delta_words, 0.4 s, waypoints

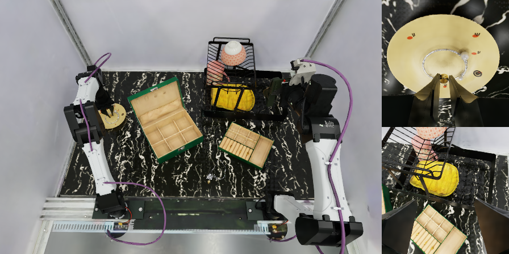R 291 604 498, -19 31 93, 98 3 19, 84. L -408 915 613, -8 99 11, 87 2 49, 13. Camera 951, -1 86 50, 100 1 0

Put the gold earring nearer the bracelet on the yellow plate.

R right 0 tipaway 0 L left 4 down 7 away 12 tipaway 1 close 13
